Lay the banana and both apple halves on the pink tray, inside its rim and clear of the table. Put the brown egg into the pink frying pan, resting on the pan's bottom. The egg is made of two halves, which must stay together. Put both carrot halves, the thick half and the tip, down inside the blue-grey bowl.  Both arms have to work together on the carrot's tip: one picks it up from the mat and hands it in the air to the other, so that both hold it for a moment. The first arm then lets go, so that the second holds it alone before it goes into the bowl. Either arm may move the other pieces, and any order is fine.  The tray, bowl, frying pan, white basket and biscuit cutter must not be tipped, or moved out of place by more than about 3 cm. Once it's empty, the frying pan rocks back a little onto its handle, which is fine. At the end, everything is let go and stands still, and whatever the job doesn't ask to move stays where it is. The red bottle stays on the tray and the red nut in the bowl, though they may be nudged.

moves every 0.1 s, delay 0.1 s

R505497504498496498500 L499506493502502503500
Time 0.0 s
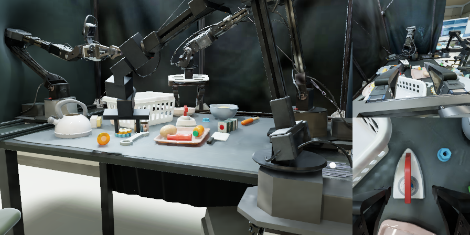C510 R509543562498592540400499499063 L447492555593489465465501406063

R511495508497492496500 L497511486504505506500
R517491515495490495500 L495516476505508510500
R520487521494489495500 L495518471507510512500
R522484524494487496500 L495518466508512513500
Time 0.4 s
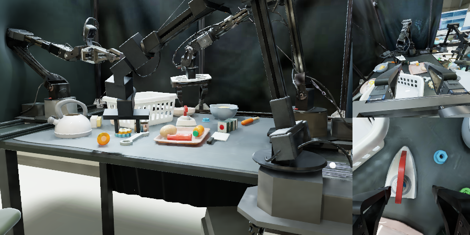C510 R513543563501594534401506485063 L446498551591500459459504409063

R522483524493486497500 L495518466509512513500
R522483524493485498495 L495520465510512512492
R522484524493485498495 L494519464511512512492
R523486525493485498495 L494519463511512512492
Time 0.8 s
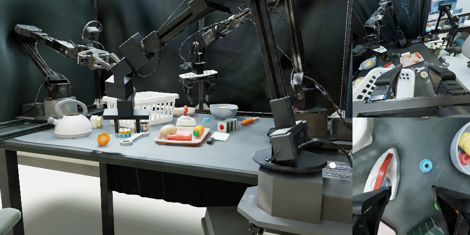C510 R522540572501597523409511461059 L443509538581524447444508417056

R523488524493485499500 L494519463511511512500
R523491524493485500500 L494518463511511511495
R524492524493485500500 L494518464511511511500
R523493524493484501500 L494517464512510510500
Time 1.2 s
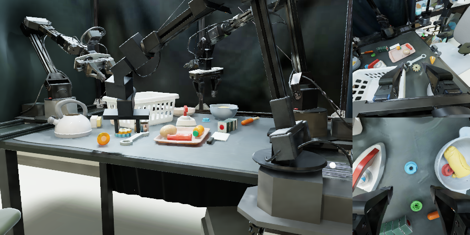C510 R529538579500599515419509442057 L441517528570542442433509426050

R523493524493484501500 L494518464512510509500
R523493523493485502500 L494518463513511508500
R523493522493485503500 L494518464513511508500
R522494523494485504500 L495517464512510508500
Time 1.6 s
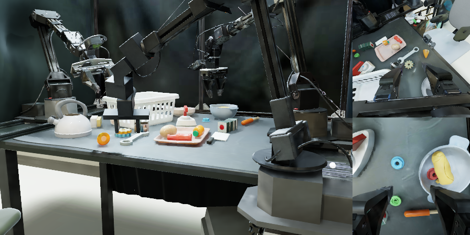C510 R538537586499600505434503425057 L438527516555561443423511437050

R522494523494486505500 L495517464512509508500
R522496523495486506500 L494519464512509508500
R521496523495486507500 L494519464512509507500
R518498522497488507500 L496518467510509506500
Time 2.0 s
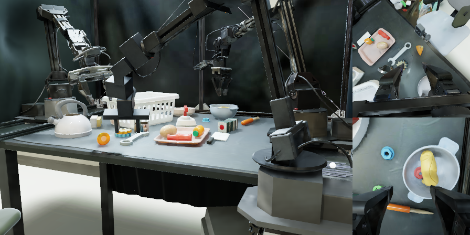C510 R545537593494600496452493413057 L436537505541576450415512448050

R514499519498490507500 L497514471508507505500
R509499515500493506500 L498509477505505504500
R504501510501496505500 L500506480502503502500
R500503507502498504500 L502505483
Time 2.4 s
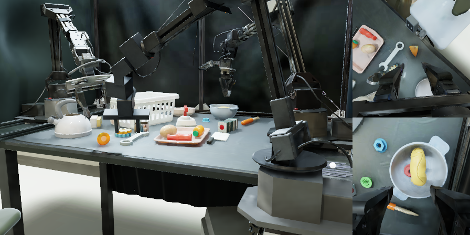C510 R550539598489599491464488407057 L435545498532584457411511456050

R499504506502500504500 L502502485499502499500
R499504505501500504500 L502499486
R500503504501500503500 L503497488
R500504503 L503497489
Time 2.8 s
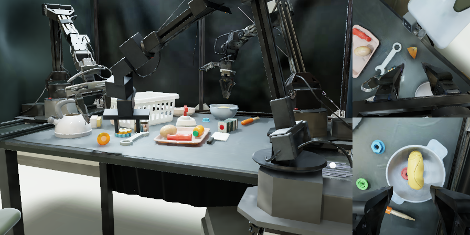C510 R550541600486599492467488406057 L435549495530586458410511458050

R499505502501502503500 L503496490
R497505502502502503500 L503495490
R498505502502501503500 L503494491
R499501502 L503492491
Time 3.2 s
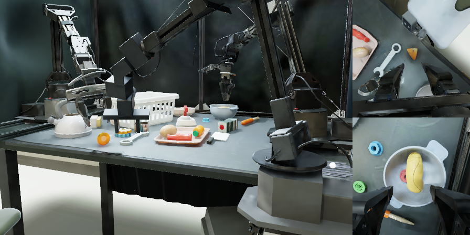C510 R549543600484599493467488406057 L436551494530586458410511458050

R499498502 L502491493
R500497502 L502490493
R500497502 L502490493
R500497501 L502489493
R500497501 L501490494
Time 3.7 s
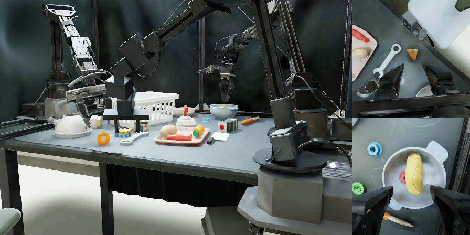C510 R549544600484598494467489406057 L436552494530586458410512458050

R501497502 L501490494
R500497501 L502489493
R500497501 L502489493
R500497501 L501490494
R500497501 L501490494
R500497501 L501490494
R500497501 L501490494
R500497501 L501490494
R501497501 L501490494
R501497501 L501491495
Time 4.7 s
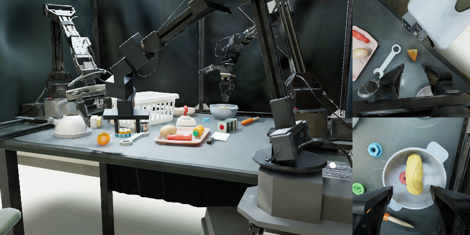C510 R549544600483598494467488406057 L436551493531585458410512458050

R501497501 L501493497
R500497501 L500494498
R500497501 L500494498
R500497501 L501495499
R500497501 L501495499
R500497501 L500495498
R499497500 L500495498
R499497500 L501495499
R499498500 L501495499
R496508502503499502500 L506504489496507501500
R493518503506497504500 L512512482493514502500
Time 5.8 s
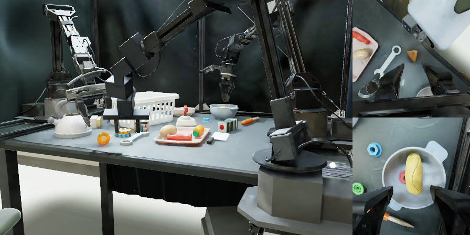C510 R549544600482598494467489406057 L436551492530585456409512461050

R494514502505497503500 L514512487493509502500
R494517503506500504500 L513516488495500503500
R491522503507501506500 L510520485497497502500
R491522503508501506500 L506521486
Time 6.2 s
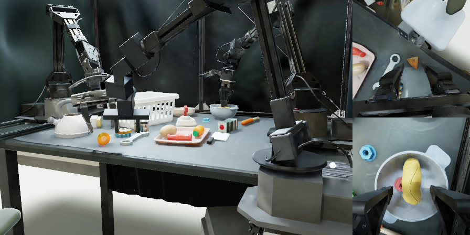C510 R547551601478598500469493405057 L440555487524582448405509471050

R493518502507501505500 L504518488
R495512502505502503500 L502512491
R496506502504501503500 L502508494
R497502501502500502460 L500504496500500500460
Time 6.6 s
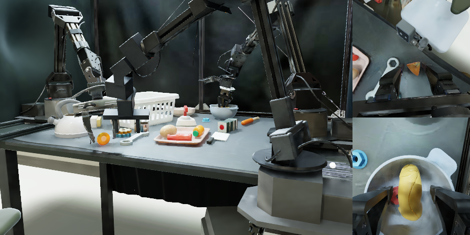C510 R545557602473596507468498405057 L442561483524582448405508470050

R499500500501500501460 L500501498500500500460
R499499500501500500460 L500500499500501500464
R500499500500500500468 L500500499500500501470
R499498500500500500469 L499500500500500501470
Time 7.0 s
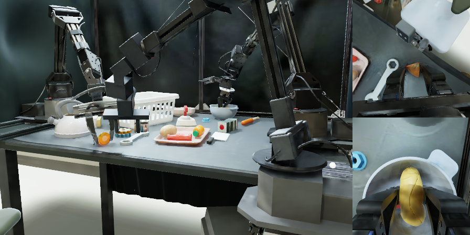C510 R545558602471595509468499405031 L442562482524582448405509470030

R499498500501500500469 L499500500500500501471
R499493500499500499490 L499495502
R500488499497500499490 L499490503
R500477501495499498490 L498479506
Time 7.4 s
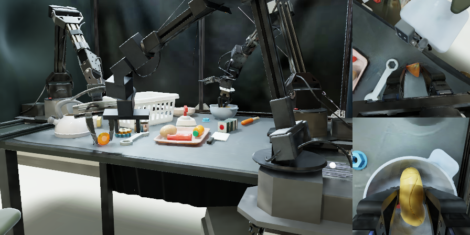C510 R545558602472596507468498405031 L441562482523582448405508471030

R499468503495499498490 L498468508
R499475503496499498490 L499473507
R500485502 L500484506
R499493502 L501494505
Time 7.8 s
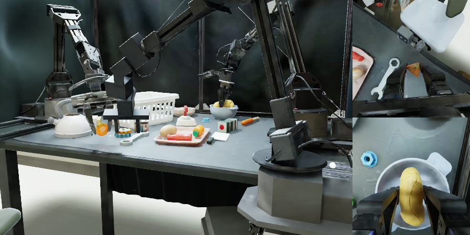C510 R545550601474597500470492405031 L440555483523582448404508471030

R499495503 L502495504
R499496503 L501496504
R500497503 L501496504
R499497503 L501496504
R499497503 L501496504
R499497503 L501496504
R499497503 L501496504
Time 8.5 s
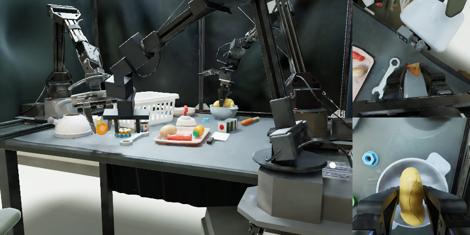C510 R545550601474597500470492405031 L440554484523582448404508472030

R499497502 L501497503
R499498502 L500499502
hold
hold
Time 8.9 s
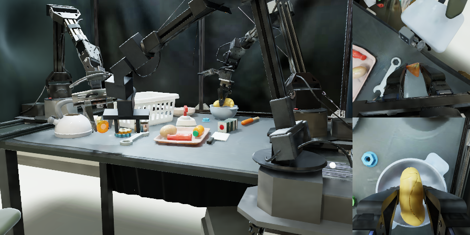C510 R545549602474597501469493405031 L441553484523582448405508471030

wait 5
R500488500 L499490503
R500477500 L497479506
R497474492 L502474511499500500490
R495475485502500501490 L506477517499499500490
R492481474 L513481521498497501490
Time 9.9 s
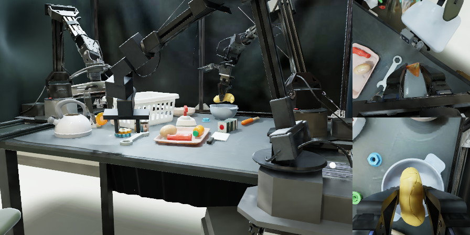C510 R545543601474597501469493405031 L440547487523582447405507470030

R489486467502499501490 L516483522498497502490
R486491463 L518486523497497502490
R485493461502499501490 L520488524496497502490
R485497459 L522489524495497502490
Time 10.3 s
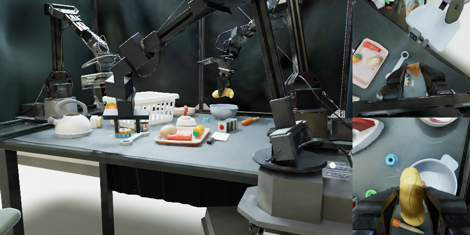C510 R542537591473596504469495405031 L446540495524580445406504466030

R484499457502498501490 L522490524495496502490
R484502457501497501490 L523490524495496502490
R483504458501496500490 L522491523495496502490
R482507458501496500490 L522491523495496501490
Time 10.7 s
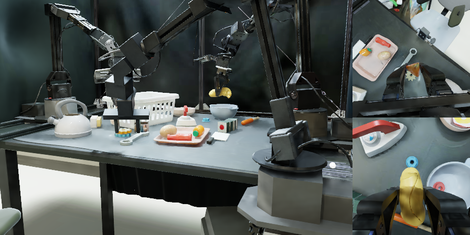C510 R537535577472596506470498405031 L454537504525578442408500461030

R483508458501495500490 L524490522494496500490
R483509458501495501490 L525490522494496500490
R483510459500495501490 L526490522494496499490
R482511459500495500490 L526489521494496499490
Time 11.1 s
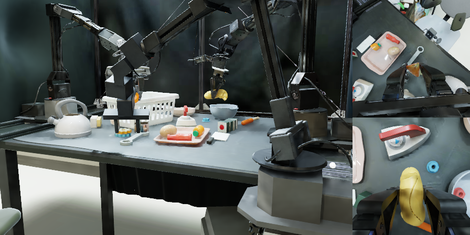C510 R531536564470595508475500403031 L462534514527574439410497456030

R482512458500494500490 L526490521494496499490
R482512459500493500490 L526491522494497499490
R482514460500493500490 L526493523494497498490
R481514461500493500490 L526496523494497499490
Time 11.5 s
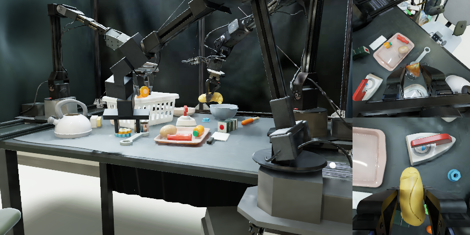C510 R524538551468595507481501402031 L470530522532569435412495452030

R481515461500493499490 L526498523494496499490
R480516461499492499490 L526499523494497499490
R480516462499492498490 L527500523494497499490
R478517464498493497490 L528502524493497499490
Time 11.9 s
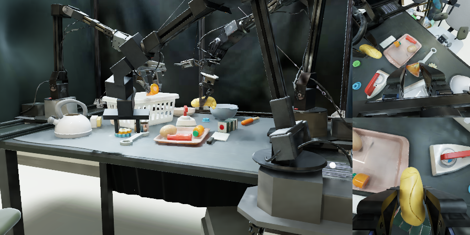C510 R516540538467594505489502401031 L478529532536565433415494448030

R478520465498493496490 L528503524493497499490
R478524469497494495490 L529504523493497500490
R476524473498495495490 L529504522494497500490
R483529482498496496490 L528503520494498500490
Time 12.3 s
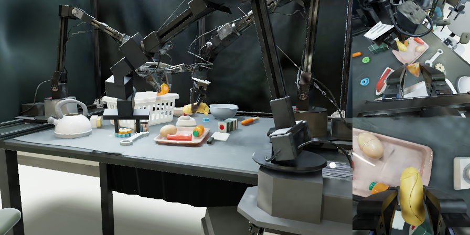C510 R508545527469595501495500400031 L487529541540559430417490445030

R490533488499497497490 L527502519494498499490
R496533495 L526501516495499499490
R500534496 L525499513495499499490
R504529495499499497490 L524497511495500498490
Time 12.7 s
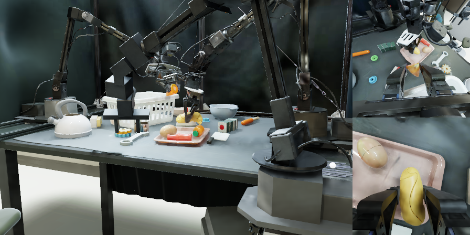C510 R503554524470595501497500400031 L497530549543555428419487442030

R504523494499498497490 L523496509495500498490
R505517494499498497490 L523496508495500498490
R505513494499498497490 L523495507495500498490
R505511494499498497523 L522496507495500498490
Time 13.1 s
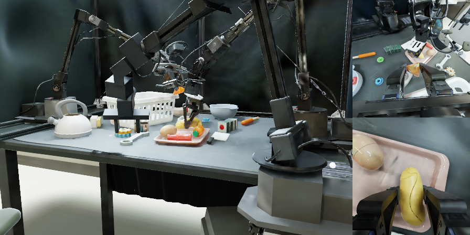C510 R503557524470595501497500400031 L503528552544551426419485443030

R505510494499498497523 L522495507496500498490
R506505495499498497519 L522494506496500498490
R507500495499498497500 L521494505495499498490
R507488496 L520495505495499498490
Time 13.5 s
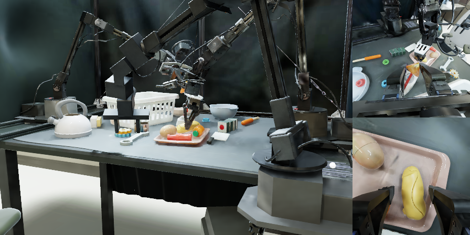C510 R504557524471596500497499400053 L510526555545546424420484443030

R507477497 L520495505496500498490
R507469501501498501500 L519495504496500498490
R509466505503497502500 L517495504496500498490
R513467513507494504500 L513496502497500499490
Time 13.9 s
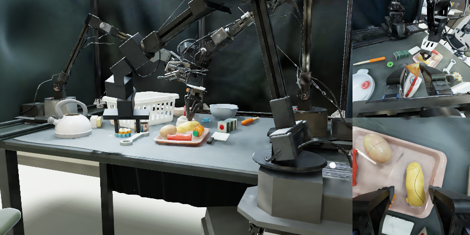C510 R506548523471596500499499400053 L515525557547543423420483443030

R515469519510492506500 L509497501
R512482514508494504500 L506498499
R514485515509494504506 L504498498
R516484519512491504506 L503499498
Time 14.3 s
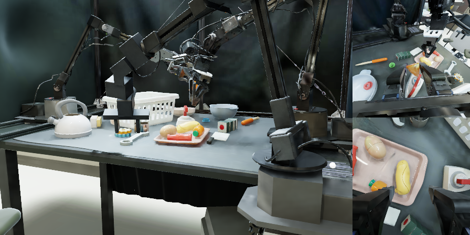C510 R509535529463592507506511401054 L517525559547542422420483442030

R514487517510493503500 L503499498
R516487519512494503500 L503499498
R517485521515492503500 L503499498
R513490517512494502500 L503499498
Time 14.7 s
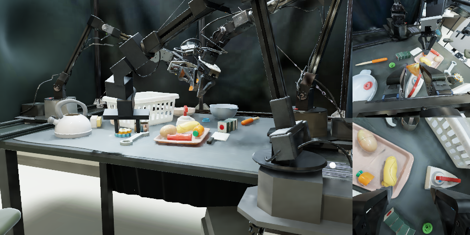C510 R513527535455588518515527405058 L517524559547542422420483442030

R514489519513495501500 L503499498
R516487522516494501500 L502499498
R512493517511496500500 L501499498
R512492520512496499500
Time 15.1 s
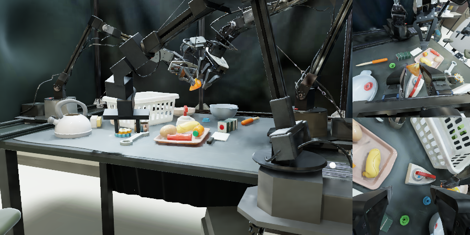C510 R518519541450581530520545413058 L518524558547541422420483443030

R513490523516494499500
R513489528519494498500
R512493529519496498500
R504504526513497497500
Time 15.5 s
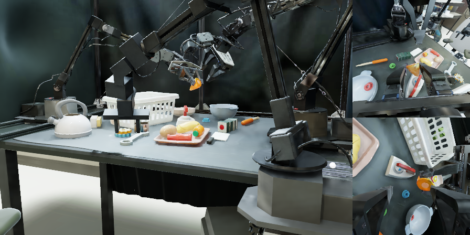C510 R522512549446572543525562426058 L518524558547541422420483443030

R498512524508498497500
R492523520503499497500
R488527516
R488527513
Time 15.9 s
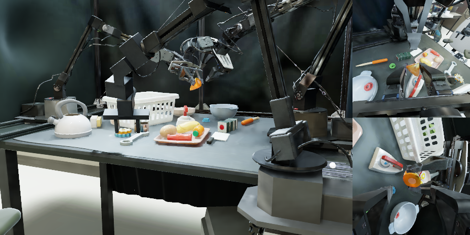C510 R521513557446568550527570434058 L518524558547541422420483443030

R491522509
R493519508
R493516508
R493516507
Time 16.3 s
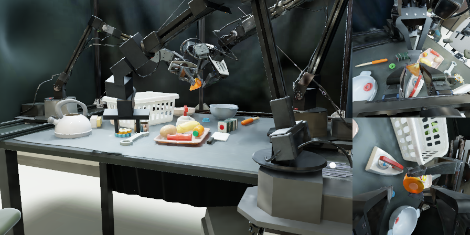C510 R518519560446568550528570434058 L518524558547541422420483443030

R493514507
R494514507
R495513505
R496513504
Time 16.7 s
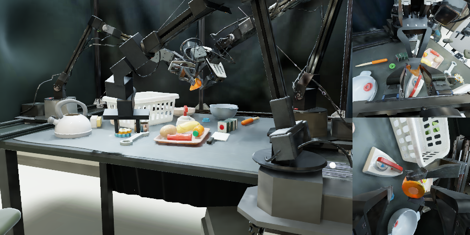C510 R516521561446568550528570434058 L518524558547541422420483443030

R496513505
R497511504499501499460
R498509503499500499460
R499508502499500499460
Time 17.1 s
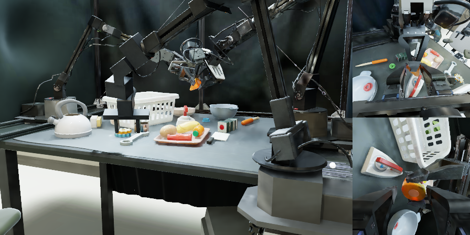C510 R515522562446568550527570434039 L518524558547541422420483443030

R499509500498500499467
R499509500498500498469
R499509501498500498469
R499510501498500498469
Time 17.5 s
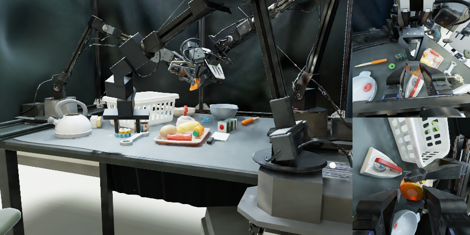C510 R515521562446568550527570434032 L518524558547541422420482443030

R499510501
R499509501
R500510501
R499510501
R499510501
R499509501
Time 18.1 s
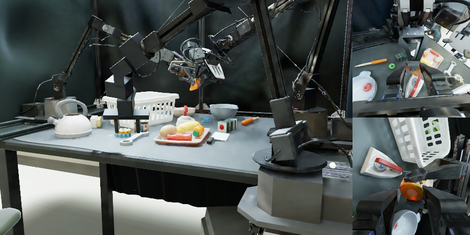C510 R515521562446568550527570434032 L518524558547541422420482443030

R499509501
R499509501
R499509501
R499509501
R499508499
R500507499 L501498499
R500507499
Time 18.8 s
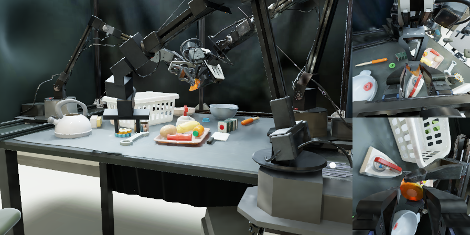C510 R515522563447568550527570434032 L518525558547541422420483443030

R500507498 L501499498499500499527
R500506498 L501499498499500499527
R500506498 L500500499500500499522
R500505498 L499502500501501500505
R500505498 L498503500
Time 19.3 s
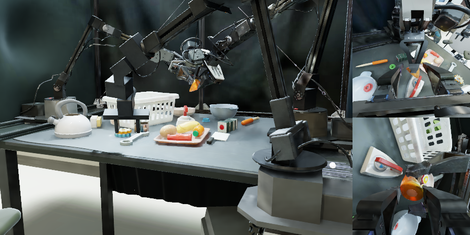C510 R515522563447569550528569433031 L518523558548539421420482443055

R500505498 L498504500
R500504499 L498504500
R500503499 L498503501
R500502499 L497503501
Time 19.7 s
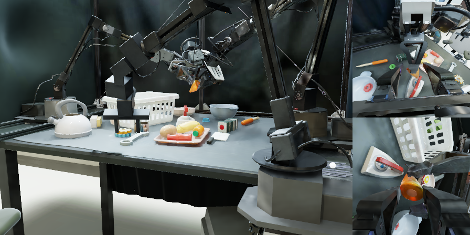C510 R515523563447569549528569433031 L518523558548539421420482443056

R503498496 L495500507
R505495494 L492497513
R510487490 L487492522
R513482486 L484488529
